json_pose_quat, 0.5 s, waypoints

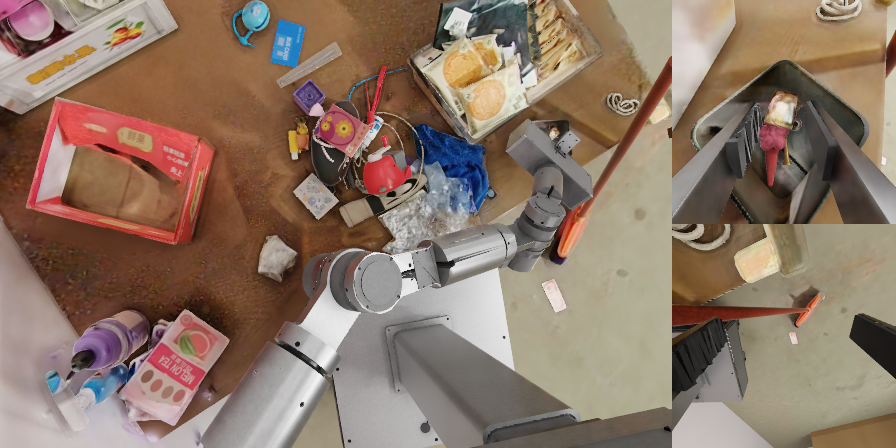R 412 -525 82, -3 0 -100, 2 -100 -1, 96. L 440 -247 39, 45 -53 -72, -76 -65 0, 33. Camera 342 293 960, 0 -8 -100, -16 -98 8
{"right": {"position": [0.412, -0.525, 0.082], "rotation": [0.003, -1.000, -0.009, 0.013], "gripper": 0.096}, "left": {"position": [0.440, -0.247, 0.039], "rotation": [0.156, 0.842, -0.391, 0.338], "gripper": 0.033}}

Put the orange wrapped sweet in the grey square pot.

{"left": {"position": [0.437, -0.243, 0.062], "rotation": [0.156, 0.842, -0.391, 0.339], "gripper": 0.031}}
